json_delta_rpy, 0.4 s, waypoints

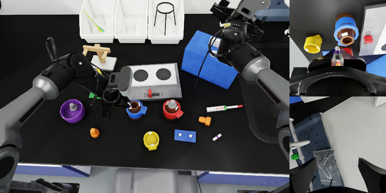R 530 -250 281, 91 -34 -25, 40 87 29, 86. L 275 103 133, -2 -50 -87, 100 -6 2, 8. Camera -9 4 697, 48 6 -87, 4 -100 -4

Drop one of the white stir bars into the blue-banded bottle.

{"right": {"position": {"x": 0.0, "y": -0.9, "z": -0.6}, "rotation": {"roll": -0.2, "pitch": -0.1, "yaw": 0.0}}, "left": {"position": {"x": 22.3, "y": -7.1, "z": -16.0}, "rotation": {"roll": -2.6, "pitch": 1.0, "yaw": 4.4}, "grip": 0.00}}
